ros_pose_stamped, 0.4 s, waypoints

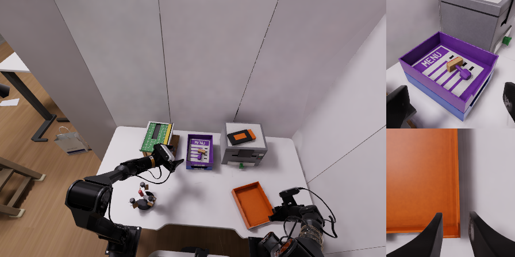R 156 -368 87, 32 12 -94, 36 -93 0, 24. L 350 118 192, 59 -70 -40, -76 -65 0, 89. Camera -99 12 972, 62 4 -79, 8 -100 2
right_pose: {position: {x: 0.1557, y: -0.3685, z: 0.0871}, orientation: {x: -0.968, y: -0.183, z: -0.171, w: 0.030}}
right_gripper: {position: 0.0241}
left_pose: {position: {x: 0.3504, y: 0.1176, z: 0.1920}, orientation: {x: 0.758, y: -0.351, z: 0.499, w: 0.231}}
left_gripper: {position: 0.0894}

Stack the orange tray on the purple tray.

right_pose: {position: {x: 0.1722, y: -0.3648, z: 0.0343}, orientation: {x: -0.968, y: -0.181, z: -0.169, w: 0.032}}
right_gripper: {position: 0.0240}
left_pose: {position: {x: 0.3504, y: 0.1175, z: 0.1920}, orientation: {x: 0.757, y: -0.352, z: 0.499, w: 0.231}}
left_gripper: {position: 0.0902}
